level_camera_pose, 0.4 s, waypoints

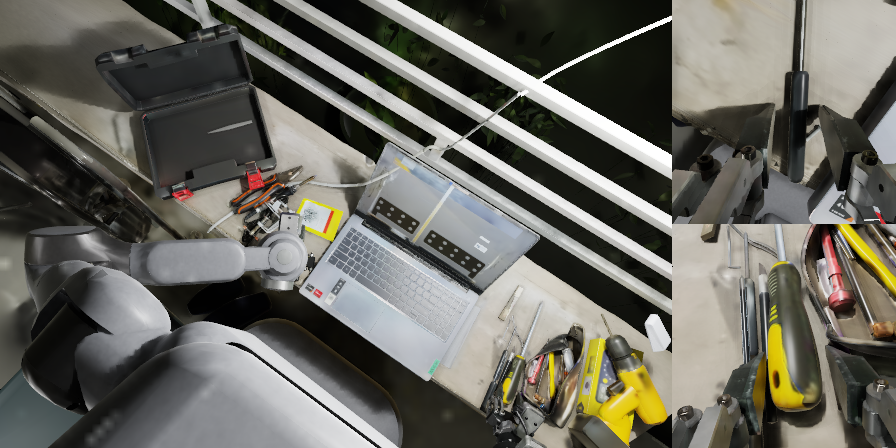R 387 1099 -75, 32 74 59, 88 -1 -47, 43. L -91 1109 222, 2 98 18, 100 0 -10, 30. Camera 1122, 0 96 27, 100 0 0
R597775231532574559588499453043 L477777306502598518600500490030

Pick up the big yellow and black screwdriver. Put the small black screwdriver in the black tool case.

R596775232531574559589500454016 L477777305502598517600500490000
